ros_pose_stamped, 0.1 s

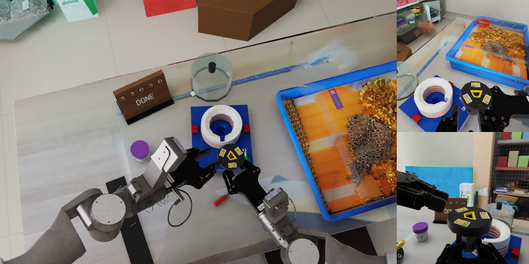R 374 -120 146, 95 30 1, 30 -95 0, 20. L 377 -72 209, 26 -89 -38, -95 -30 7, 29. Camera 160 26 985, 34 -11 -93, -31 -95 0
right_pose: {position: {x: 0.3742, y: -0.1200, z: 0.1456}, orientation: {x: -0.695, y: -0.107, z: -0.702, w: 0.111}}
right_gripper: {position: 0.0199}
left_pose: {position: {x: 0.3766, y: -0.0716, z: 0.2088}, orientation: {x: 0.683, y: -0.475, z: 0.431, w: 0.350}}
left_gripper: {position: 0.0293}

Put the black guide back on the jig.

right_pose: {position: {x: 0.3742, y: -0.1200, z: 0.1456}, orientation: {x: -0.695, y: -0.108, z: -0.702, w: 0.111}}
right_gripper: {position: 0.0000}
left_pose: {position: {x: 0.3897, y: -0.0405, z: 0.1974}, orientation: {x: 0.716, y: -0.492, z: 0.370, w: 0.329}}
left_gripper: {position: 0.0298}
